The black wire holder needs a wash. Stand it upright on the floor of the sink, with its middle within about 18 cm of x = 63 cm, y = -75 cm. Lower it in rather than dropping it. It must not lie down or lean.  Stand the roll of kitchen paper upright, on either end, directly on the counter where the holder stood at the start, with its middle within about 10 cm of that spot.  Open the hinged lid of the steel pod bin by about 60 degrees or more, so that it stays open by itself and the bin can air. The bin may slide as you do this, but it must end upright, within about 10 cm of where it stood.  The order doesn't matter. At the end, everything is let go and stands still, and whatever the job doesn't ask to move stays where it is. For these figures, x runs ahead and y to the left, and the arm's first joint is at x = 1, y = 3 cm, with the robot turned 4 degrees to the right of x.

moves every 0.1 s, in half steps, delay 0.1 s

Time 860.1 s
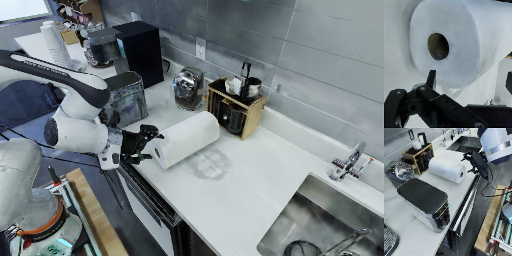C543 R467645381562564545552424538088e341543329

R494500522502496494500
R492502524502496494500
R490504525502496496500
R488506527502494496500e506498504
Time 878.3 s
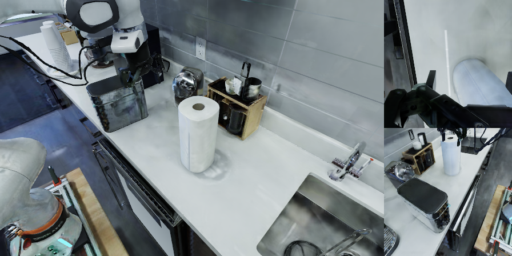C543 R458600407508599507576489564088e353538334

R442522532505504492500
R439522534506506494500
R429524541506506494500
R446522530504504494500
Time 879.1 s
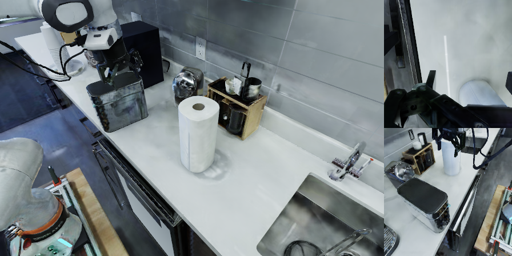C543 R438602418510599508576487563088e343542331

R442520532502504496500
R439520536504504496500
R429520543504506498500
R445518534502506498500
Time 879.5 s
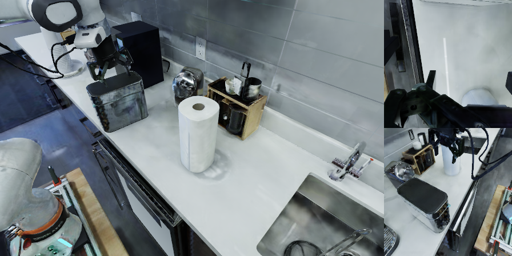C543 R428603424511599509576486563088e339544329

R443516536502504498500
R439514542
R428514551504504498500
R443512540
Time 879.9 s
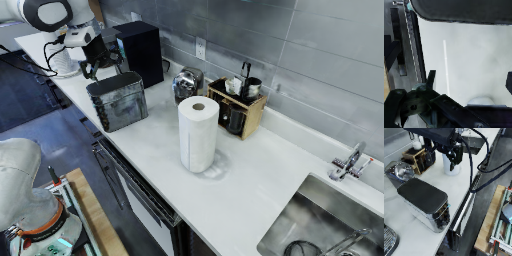C543 R418604429512599509577485562088e336546328

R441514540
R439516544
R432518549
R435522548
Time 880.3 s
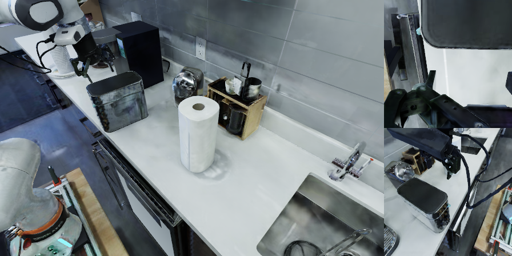C543 R408605435514599510577483562088e334547328

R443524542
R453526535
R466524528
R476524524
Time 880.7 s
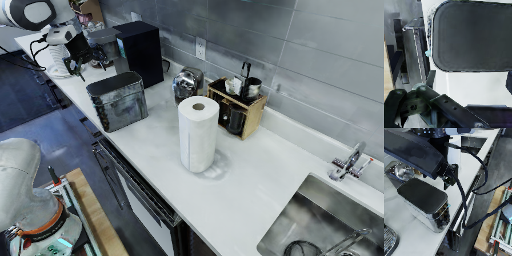C543 R398607441514599509577483562088e333548329

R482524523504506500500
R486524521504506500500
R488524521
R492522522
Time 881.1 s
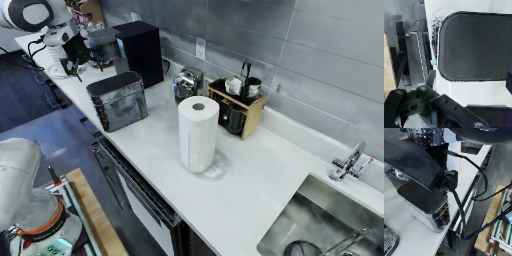C543 R395609442513599509577484562088e333548329

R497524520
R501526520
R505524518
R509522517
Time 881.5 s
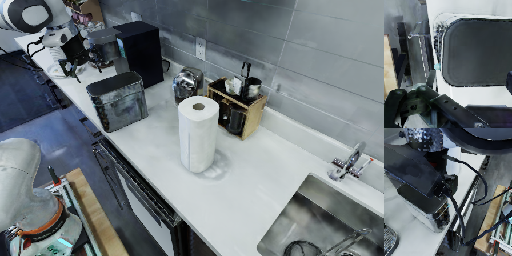C543 R393610443513599509577484562088e332549329

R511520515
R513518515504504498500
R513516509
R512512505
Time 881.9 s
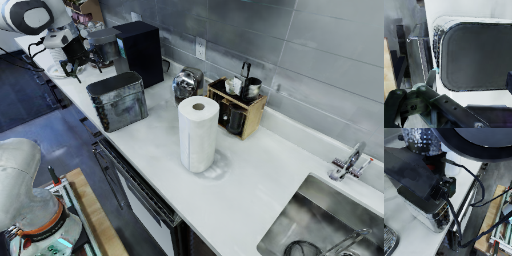C543 R393611445513599510578484561088e332549330

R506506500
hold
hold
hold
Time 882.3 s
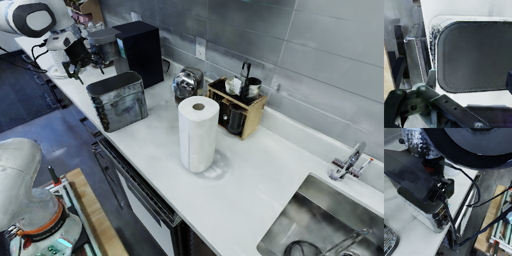C543 R394613445514598510579483559088e331550331

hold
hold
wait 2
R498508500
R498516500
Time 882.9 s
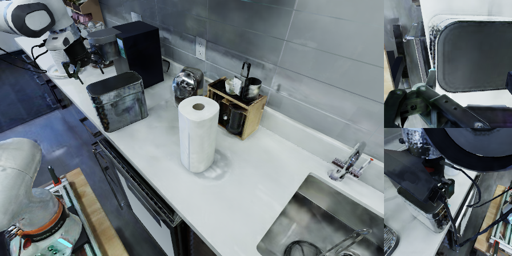C543 R394613445515598510578482559088e330550331

R496534502
R496548504500502502500
R498552504
R500550504
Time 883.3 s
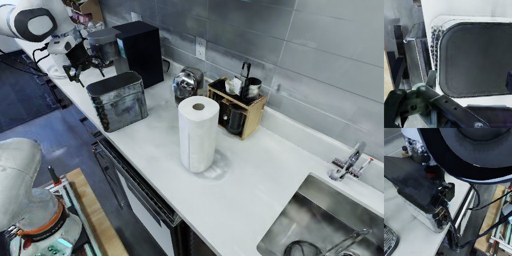C543 R394617445514599510578483560088e330551331

R502534504
R505524508
R509518513
R511514515
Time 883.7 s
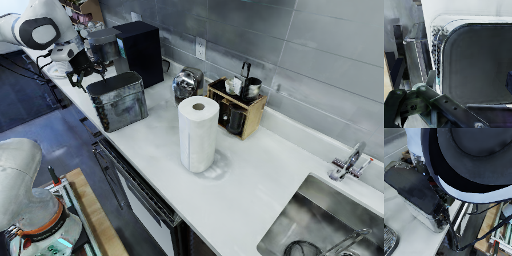C543 R394623445514599510579483559088e330551332

R513514517
R507510515
R507512515
R505512516
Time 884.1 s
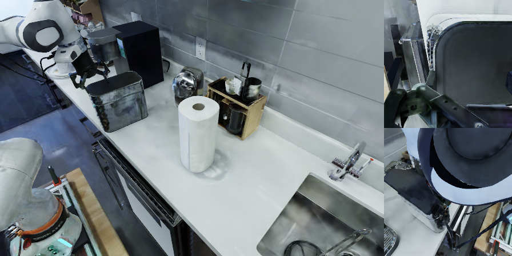C543 R397625446515598510579482558088e330551334

R503510516
R501508514
R501510514
R501510514
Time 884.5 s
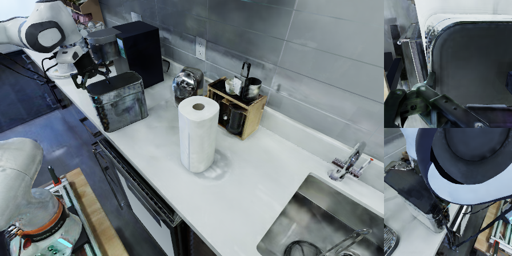C543 R397625446515598510579482558088e330551334

R501510514
R501510514
R501510514
R501510514
R501510514
R501510514
R501510514
R499506512
R499502512
R499502512
R501500514
R503500514
R505498516
R507496517
R509494519
R509492519
R509490519
R507490519
R505490516
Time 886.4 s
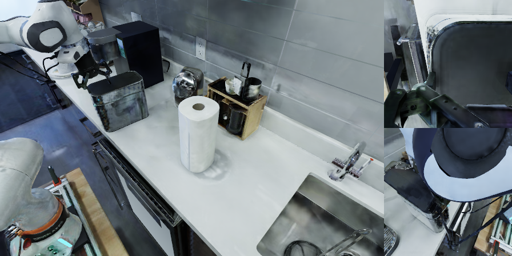C543 R398625447514599510579483558088e331550335

R505490516
R503490516
R503490516
R503490514
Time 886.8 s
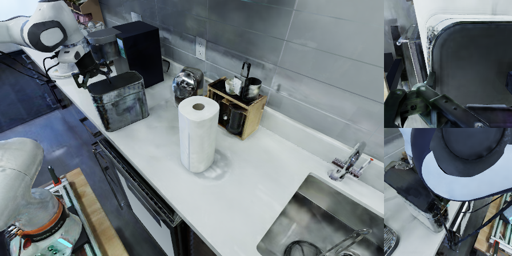C543 R398625447514599510579483558088e331550336

R503492510
R502496504
hold
hold
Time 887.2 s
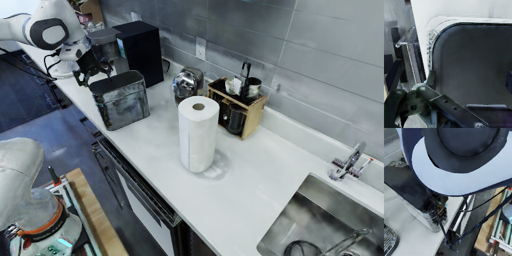C543 R398624449513599510579484559088e333549337

R500502496
R500502496
R500502496
R500502496
R500502496
R500502496
R500502496
R500502496
R500502496
R500502496
R500502496
R500502496
R500502496
R500502496
hold
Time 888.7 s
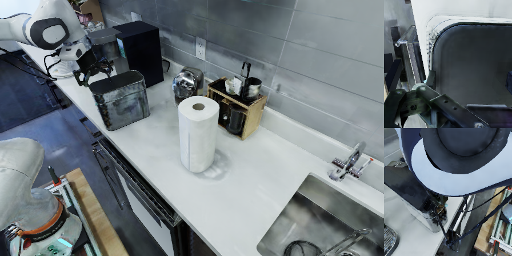C543 R398624449513599510579483559088e333549337

hold
R494498498504502496500
R492494497506500494500
R490494497513500485500
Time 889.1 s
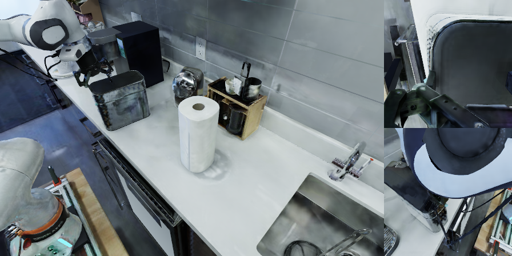C543 R399624449515598510579482559088e332550336

R490494495520500477500
R494494496517500481500
R496496496513500489500
R502496500508502497500
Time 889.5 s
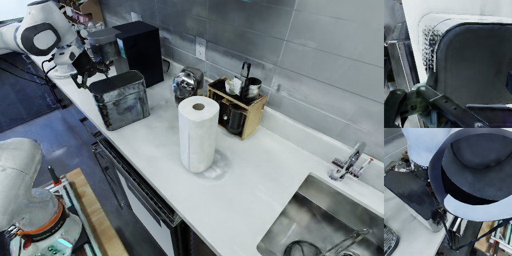C543 R398624449524596515576471558088e328553332

R508498505506502502500
R507500509506502504500
R509500511506500506500
R509500513504500506500
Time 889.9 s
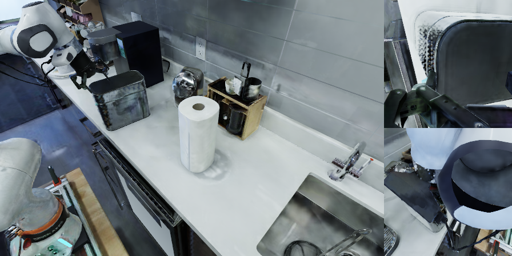C543 R398624448527595516576468557088e325555331

R509500513504500506500
R509498515504500506500
R511496517504500506500
R511492517504498506500
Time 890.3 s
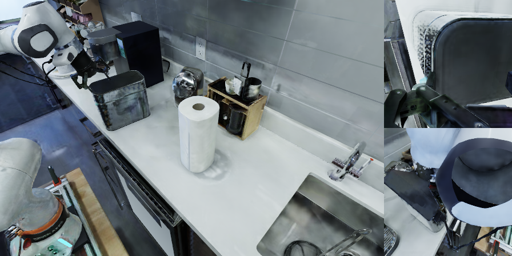C543 R400623448528595517576468556088e325555331

R509490519504498506500
R507486521504498506500
R508482523504496506500
R506482523504496506500
